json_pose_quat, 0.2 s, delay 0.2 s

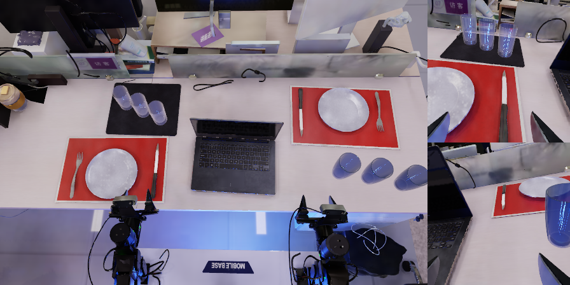R 242 -293 137, 98 5 -18, 2 -99 -16, 87. L 254 316 130, 97 3 -24, 5 -99 10, 73. Camera 1 2 1209, 38 5 -92, 3 -100 -4
{"right": {"position": [0.242, -0.293, 0.137], "rotation": [0.068, -0.768, 0.043, -0.635], "gripper": 0.087}, "left": {"position": [0.254, 0.316, 0.130], "rotation": [0.022, 0.787, 0.049, 0.614], "gripper": 0.073}}

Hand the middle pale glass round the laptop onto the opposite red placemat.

{"left": {"position": [0.290, 0.325, 0.142], "rotation": [0.041, 0.778, 0.012, 0.626], "gripper": 0.072}}
